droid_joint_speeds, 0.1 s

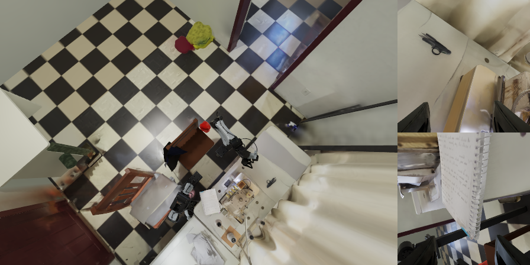R joints -74 111 53 -83 -39 -65, 139 -333 71, 43 75 -49, -22 -44 -87, 51. L joints -10 34 43 -38 -11 -40, 247 217 258, 88 3 -48, 29 -82 49, 53. Camera 7 -146 1779, -16 16 -97, 71 70 0

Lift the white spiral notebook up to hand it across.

[-0.10, 0.04, -0.03, -0.02, 0.09, -0.09, 0.47, -0.08, -0.11, -0.08, 0.01, -0.09, -0.17, 0.45]
